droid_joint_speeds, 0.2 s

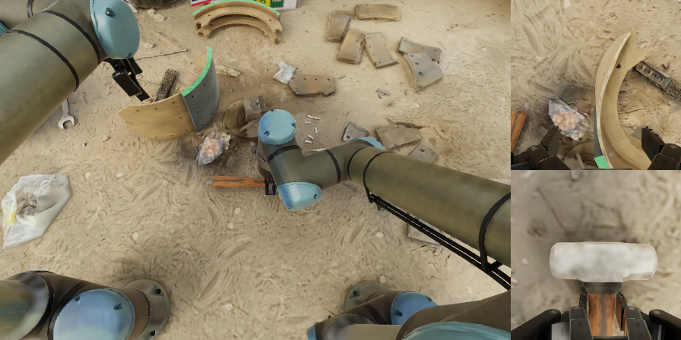R joints 110 -82 130 -139 -90 -68, 355 -38 27, 0 0 -100, -100 3 0, 32. L joints 79 -88 98 -105 -99 58, 529 296 261, 5 -16 -99, 93 36 -1, 87. Camera 78 3 745, 41 0 -91, 1 -100 0

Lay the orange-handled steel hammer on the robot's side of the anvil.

[0.00, 0.03, 0.01, -0.03, 0.00, 0.00, 1.00, 0.00, 0.00, 0.00, 0.00, 0.00, 0.00, 0.01]
